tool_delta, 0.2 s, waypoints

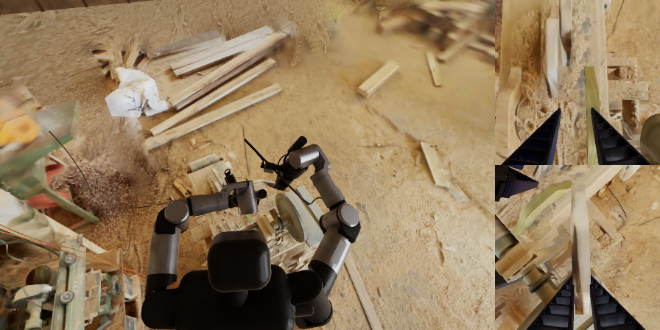R 111 1104 633, -41 91 9, 22 0 97, 20. L -76 1153 585, -23 86 45, 89 0 45, 40. Camera 1228, -1 83 56, 100 2 0

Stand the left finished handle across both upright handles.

R501499500500500500480 L515484509500499500501
